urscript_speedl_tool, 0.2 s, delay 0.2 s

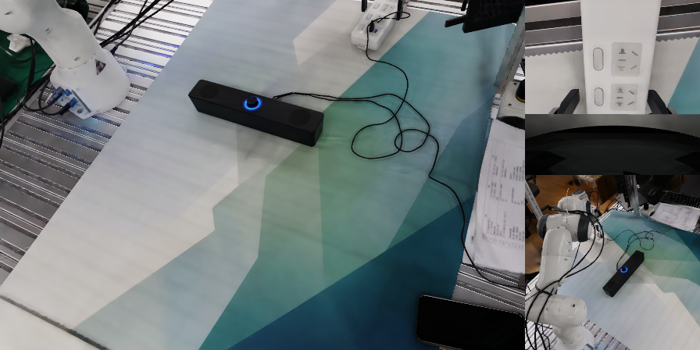R 168 751 911, -1 100 0, 85 1 -53, 81. Camera 779, -15 84 52, 99 17 0

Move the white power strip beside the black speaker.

speedl(in_tool([-0.002, 0.000, -0.001, 0.00, 0.00, 0.00]), a=5)
rq_move(1)
